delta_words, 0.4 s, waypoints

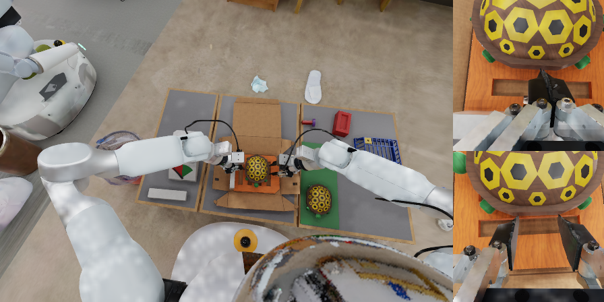R 183 900 258, -56 82 6, 11 0 99, 37. L 63 897 261, 58 82 -3, -4 0 -100, 0. Camera 1183, -1 93 36, 100 1 0

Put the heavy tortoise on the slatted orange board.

R left 19 down 6 near 9 ccw 1 tipleft 2 close 1 L right 14 down 5 near 8 cw 1 tipright 2
